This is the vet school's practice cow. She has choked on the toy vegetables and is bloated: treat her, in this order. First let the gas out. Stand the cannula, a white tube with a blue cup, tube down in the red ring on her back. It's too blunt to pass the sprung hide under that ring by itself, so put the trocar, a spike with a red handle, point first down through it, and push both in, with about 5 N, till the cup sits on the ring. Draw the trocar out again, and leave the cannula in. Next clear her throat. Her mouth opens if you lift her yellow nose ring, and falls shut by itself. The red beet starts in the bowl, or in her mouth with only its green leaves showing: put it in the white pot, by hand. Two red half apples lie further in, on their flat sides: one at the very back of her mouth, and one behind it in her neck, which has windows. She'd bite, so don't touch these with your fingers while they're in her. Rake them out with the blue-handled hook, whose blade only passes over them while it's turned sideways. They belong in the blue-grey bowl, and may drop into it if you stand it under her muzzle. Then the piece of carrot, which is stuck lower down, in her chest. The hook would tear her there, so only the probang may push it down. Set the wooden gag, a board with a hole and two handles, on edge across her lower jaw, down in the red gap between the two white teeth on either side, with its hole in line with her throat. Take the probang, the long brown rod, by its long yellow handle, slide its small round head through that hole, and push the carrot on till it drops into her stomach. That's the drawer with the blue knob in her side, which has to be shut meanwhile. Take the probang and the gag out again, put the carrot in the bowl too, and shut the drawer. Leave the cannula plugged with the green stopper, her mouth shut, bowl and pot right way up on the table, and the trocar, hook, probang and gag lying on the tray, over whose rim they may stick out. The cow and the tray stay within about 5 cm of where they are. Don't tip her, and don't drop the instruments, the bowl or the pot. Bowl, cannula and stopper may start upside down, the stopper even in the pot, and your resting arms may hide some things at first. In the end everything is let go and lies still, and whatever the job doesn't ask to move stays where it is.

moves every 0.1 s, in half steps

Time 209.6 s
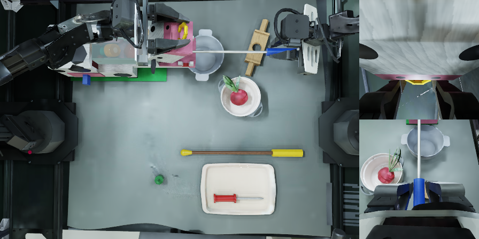C587 R546675297440580500498498400018 L496646300600509498502502600040

R485498500
R483498502
R483496502502498500490
R483496504
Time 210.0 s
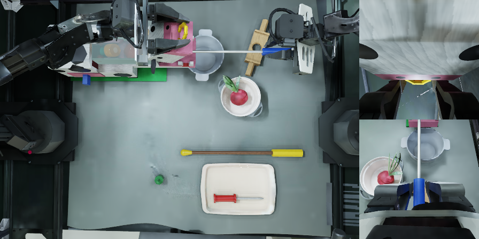C587 R543675297440580499499498400018 L496646300600509498502502600040

R485498502
R485500500
R485498502
R485498502
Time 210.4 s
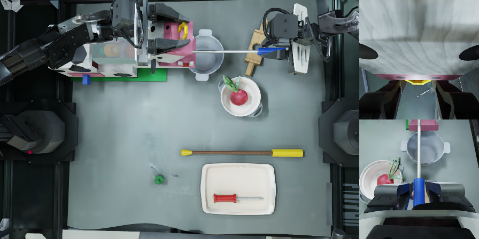C587 R540675297440580499499498400018 L496646300600509498502502600040

R485500502
R485498500
R487498501
R485498500
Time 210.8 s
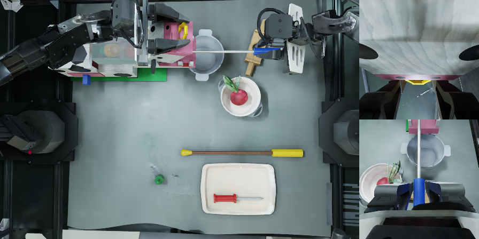C587 R538675297440580499499498400018 L496646300600509498502502600040

R485498502
R487498503
R485498502
R485500502
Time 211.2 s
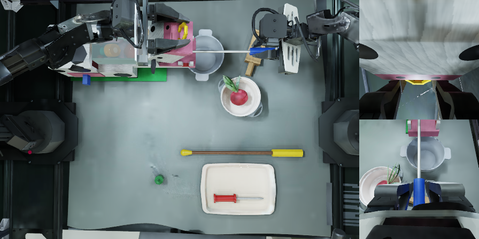C587 R535675297440580499499498400018 L496646300600509498502502600040

R485500502
R490502500
R489502501
R491502502
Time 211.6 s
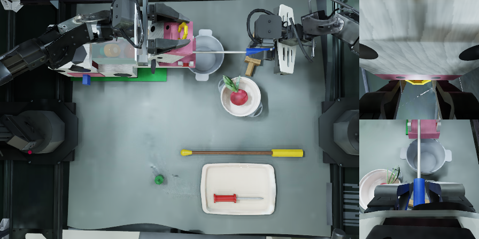C587 R533676297440580499499498400018 L496646300600509498502502600040

R489500503
R487498503504500501490
R485498502
R485498502
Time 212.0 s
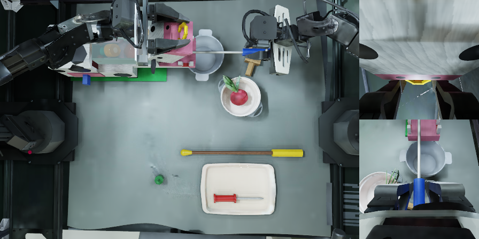C587 R531676297440580500499499400018 L496646300600509498502502600040

R485496502
R485494502
R489492503
R489492501
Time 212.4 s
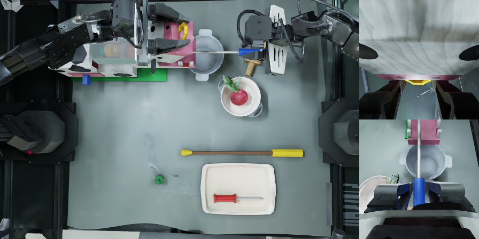C587 R528676297440580500499499400018 L496646300600509498502502600040

R487490503
R485488500
R485490500
R485488502
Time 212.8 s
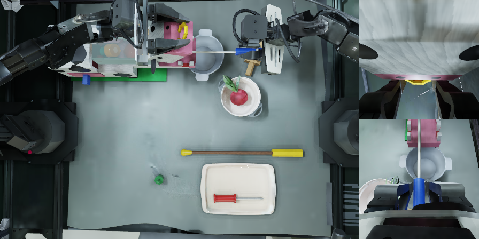C587 R526675297440580500499499400018 L496646300600509498502502600040

R485486502
R483488502
R481490501
R481490501
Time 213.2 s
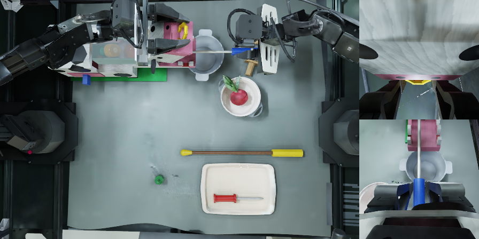C587 R523675297440580500499499400018 L496646300600509498502502600040

R481490503
R481490503
R481492501
R485490502
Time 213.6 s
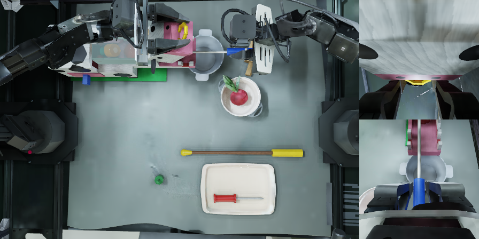C587 R520675297440580499499498400018 L496646300600509498502502600040

R484490504
R483490504
R481492501
R481490503
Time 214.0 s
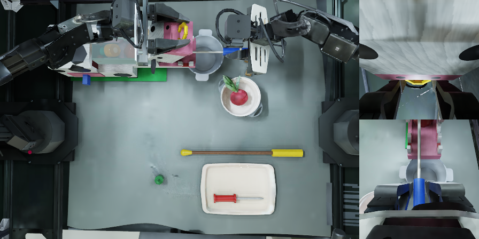C587 R518675297440580499499498400018 L496646300600509498502502600040

R481490503
R483490504
R483490504
R483490504
